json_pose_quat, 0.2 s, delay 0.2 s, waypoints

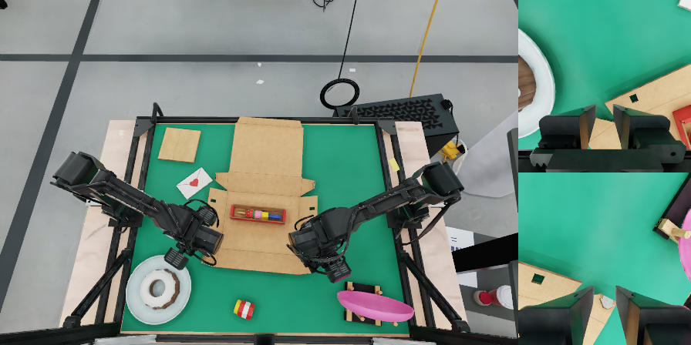R -151 -174 65, -26 -5 -96, -88 -39 26, 21. L -102 213 66, 1 0 -100, 86 -52 0, 21. Camera -284 9 1012, 40 1 -91, 1 -100 -1
{"right": {"position": [-0.151, -0.174, 0.065], "rotation": [0.094, 0.829, -0.543, -0.098], "gripper": 0.021}, "left": {"position": [-0.102, 0.213, 0.066], "rotation": [0.000, -0.871, -0.492, -0.004], "gripper": 0.021}}

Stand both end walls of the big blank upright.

{"right": {"position": [-0.137, -0.168, 0.067], "rotation": [0.075, 0.881, -0.459, -0.080], "gripper": 0.039}, "left": {"position": [-0.082, 0.206, 0.068], "rotation": [0.000, -0.914, -0.405, -0.004], "gripper": 0.038}}
